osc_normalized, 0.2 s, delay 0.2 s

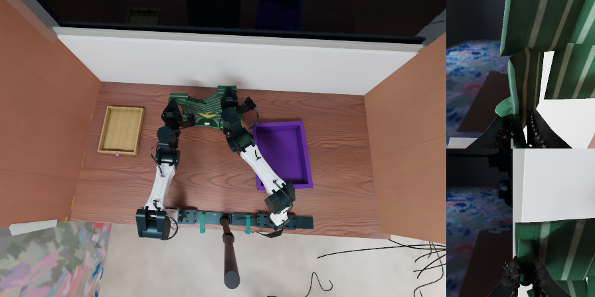R 526 17 390, 99 7 -11, -10 -5 -99, 11. L 474 246 365, 100 4 1, 1 -1 -100, 12. Camera 73 19 1164, 26 1 -97, 4 -100 0

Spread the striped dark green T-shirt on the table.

[-0.022, 0.018, -0.025, -0.001, 0.019, 0.004, 1.00, -0.024, 0.012, -0.024, -0.002, 0.001, 0.009, 1.00]
